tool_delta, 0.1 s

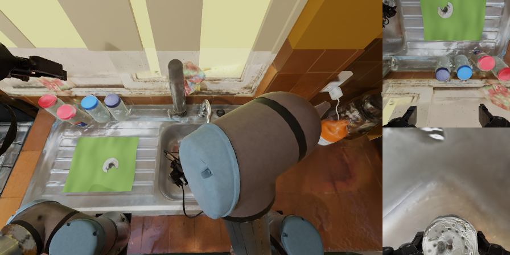R -44 894 150, -15 98 -15, -72 0 69, 75. L -357 322 299, 0 87 50, -100 1 -1, 88. Camera 754, 1 90 44, 100 -1 0

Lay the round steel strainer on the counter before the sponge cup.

R508496473500500500460
